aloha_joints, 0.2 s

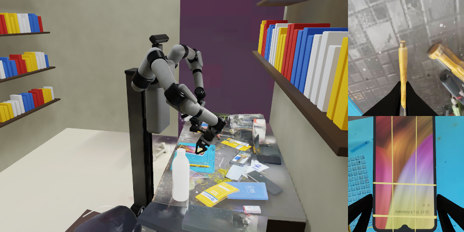R joints -54 31 -83 -81 -21 -48 -70, 308 -70 53, -49 1 -87, -1 100 1, 76. L joints -52 77 -100 -126 -82 -24 -41, 211 203 45, 1 0 -100, 13 99 0, 5. Torso joints 656. Base. Camera 651 -1326 725, -34 87 -34, 93 37 0
[-0.912, 1.346, -1.753, -2.200, -1.430, -0.423, -0.712, 0.06, -0.948, 0.544, -1.455, -1.419, -0.362, -0.841, -1.216, 0.84, 0.656, 0.000, 0.000, 0.000]

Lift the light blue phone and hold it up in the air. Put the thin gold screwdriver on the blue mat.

[-0.912, 1.327, -1.753, -2.253, -1.361, -0.370, -0.800, 0.00, -0.978, 0.559, -1.442, -1.424, -0.320, -0.814, -1.218, 0.38, 0.656, 0.000, 0.000, 0.000]
